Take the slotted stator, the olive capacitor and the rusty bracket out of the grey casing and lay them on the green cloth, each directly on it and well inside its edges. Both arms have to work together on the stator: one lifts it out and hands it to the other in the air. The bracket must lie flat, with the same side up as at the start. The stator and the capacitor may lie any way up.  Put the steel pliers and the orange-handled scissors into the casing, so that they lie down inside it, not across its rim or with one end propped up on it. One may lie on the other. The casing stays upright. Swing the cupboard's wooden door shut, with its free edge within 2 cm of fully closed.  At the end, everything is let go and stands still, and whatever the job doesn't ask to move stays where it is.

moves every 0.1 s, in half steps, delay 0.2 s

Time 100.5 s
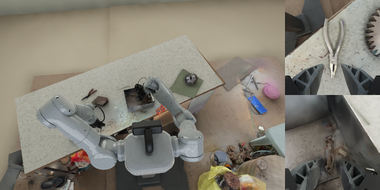C562 R485809409453587510520499598031e562760341 L416797343500600499402500521031e413657316

R500500500
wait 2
R500500500500500500470
R500500500500500500470
R500500500500500500484
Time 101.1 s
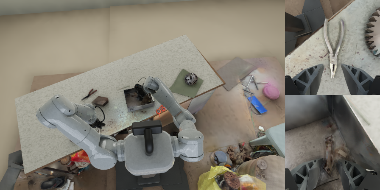C562 R485809409452587510520500598024e562760341 L416797343500600499402500521031e413657316

R500500500500500500485
R500500500500500500485
R511458498
R521416496
R530390504
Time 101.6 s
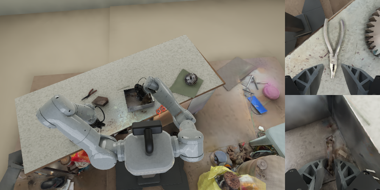C562 R485807408453588508520501598017e563759342 L416797343500600499402500521031e413657316

R532392502
R551406510
R570420517e572444520
R585428524e579438515
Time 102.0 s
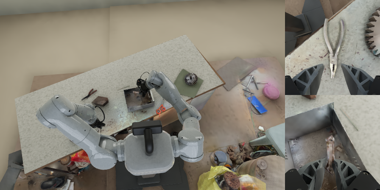C562 R492786408452588509519501598017e572752346 L416797343500600499402500521031e413657316

R592432528
R556458517
R519484510
hold
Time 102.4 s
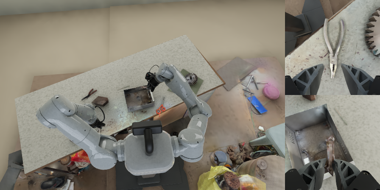C562 R506775411453588509520500598017e582743348 L416797343500600499402500521031e413657316

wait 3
R533516519500508502490e512506490
R629566561497530504490e542518463
R751624594493556503490e572524432
R691594557494542501490e552516451
